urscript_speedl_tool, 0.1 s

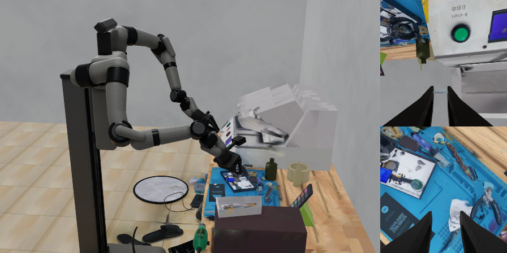R 186 749 1534, 53 79 32, 59 -8 -80, 32. L 126 708 1887, 79 57 -22, 30 -5 95, 16. Camera 889, 0 34 94, 100 0 0

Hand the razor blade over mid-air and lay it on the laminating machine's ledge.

speedl(in_tool([-0.030, 0.151, 0.081, -0.72, 0.22, 1.01]), a=5) # right
rq_move(161) # right
speedl(in_tool([-0.021, 0.177, 0.020, -0.50, 0.02, -0.47]), a=5) # left
rq_move(255) # left
